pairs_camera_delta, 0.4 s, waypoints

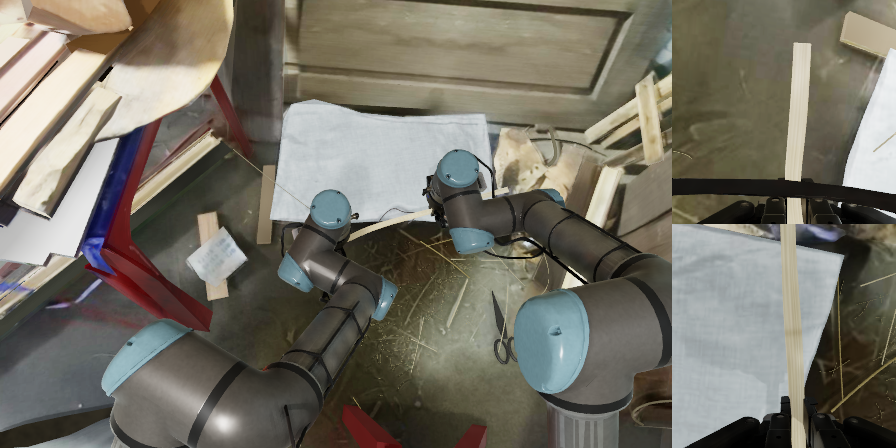R 242 -36 1304, 3 23 97, 24 94 -23, 14. L -1 46 1288, 3 24 97, -26 -93 24, 15. Camera 1311, 0 -39 -92

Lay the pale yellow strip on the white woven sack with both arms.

R: position x=+39 y=-43 z=+33 rotation rx=+2.7 ry=+2.9 rz=+7.7 grip=-14 | L: position x=+30 y=-78 z=+45 rotation rx=+2.9 ry=+2.6 rz=+7.5 grip=-15
